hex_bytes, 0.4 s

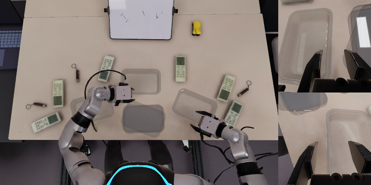R 208 781 55, -60 69 40, 40 -17 90, 49. L -42 789 157, 71 69 12, 3 15 -99, 36. Camera 846, -2 98 21, 100 2 0

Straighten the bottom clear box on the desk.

8008008008008008006C68567B287B7C97F0832969
